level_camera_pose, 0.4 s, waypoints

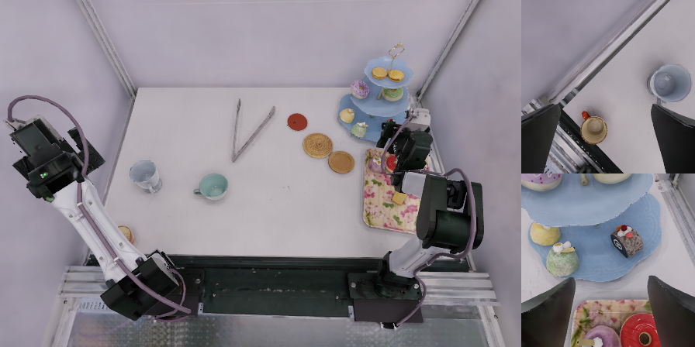R 410 813 616, 15 23 96, 98 4 -17, 67. L -474 639 388, -56 63 55, 70 1 71, 86. Camera 941, -2 86 50, 100 2 0
R602703404515523596598504483067 L382660347444563555570501571086

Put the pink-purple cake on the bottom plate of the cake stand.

R597705393565540565570503428067 L382660347444563554570501571086
